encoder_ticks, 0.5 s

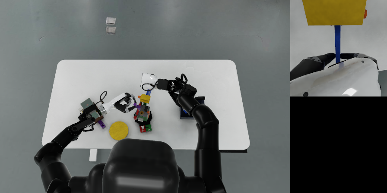R joints 83 -5 -21 38 -115 -9 25, 548 -58 131, 20 -5 -98, 31 95 1, 7, tips -20 121 199, -21 156 219, -32 110 174, -53 115 167, -72 125 156. L joints -36 22 -34 -69 56 -15 -18, 402 19 222, -30 -95 10, 95 -30 -4, 13, tips 30 117 189, 33 168 199, 39 126 149, 60 131 142, 82 135 135. Camera 15 -40 1221, 40 1 -92, -2 -100 -2
2995,1988,1811,2477,735,1944,2336,7,-20,121,199,-21,156,219,-32,110,174,-53,115,167,-72,125,156,1643,2297,1661,1268,2683,1881,1838,13,30,117,189,33,168,199,39,126,149,60,131,142,82,135,135

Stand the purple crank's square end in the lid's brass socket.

2995,1988,1811,2477,735,1944,2336,0,-20,120,199,-21,156,219,-32,110,174,-53,115,167,-72,125,156,1648,2281,1660,1277,2680,1886,1827,0,30,117,189,33,169,199,39,126,149,60,131,142,82,135,135
